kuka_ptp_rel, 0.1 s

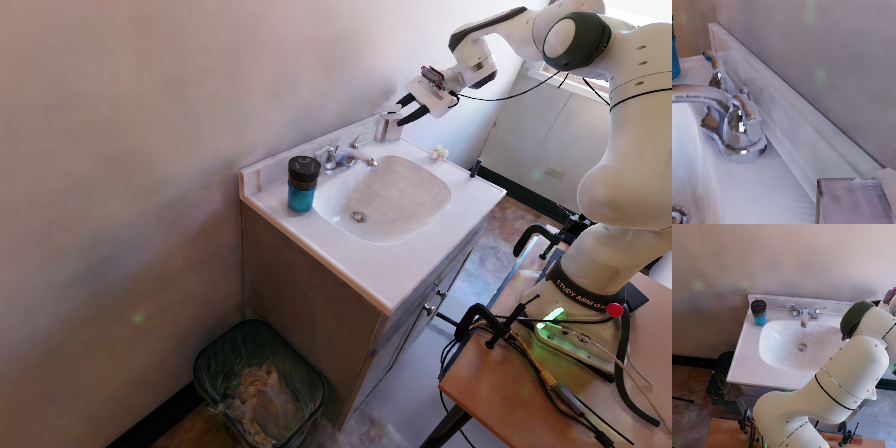R joints -44 47 8 -78 52 104 -79, 655 -276 86, 37 73 -57, 89 -45 0, 59. Camera 126 742 575, 42 -62 -66, -74 -65 14

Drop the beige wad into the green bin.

PTP_REL {A1 -0.48, A2 -0.35, A3 -0.64, A4 0.69, A5 -0.24, A6 -1.26, A7 0.42}
GRIP(59.8)
